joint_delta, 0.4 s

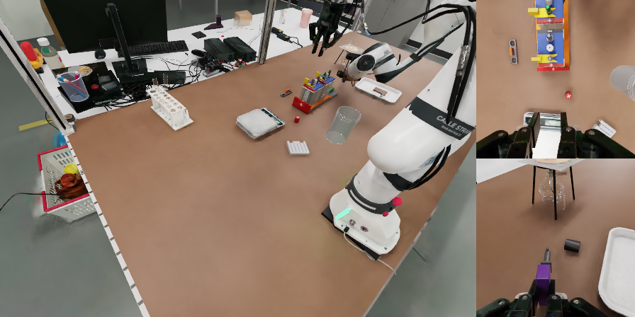R joints 72 44 -25 -104 -37 119 136, 501 -218 50, 42 -69 -59, -86 -51 -2, 15. L joints -15 1 -17 -113 1 114 55, 480 239 311, 1 -1 -100, -100 -6 -1, 28. Camera 4 1103 672, 47 -47 -75, -64 -76 8

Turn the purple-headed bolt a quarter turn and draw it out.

R493527509514504510494485 L500500500500500500500499
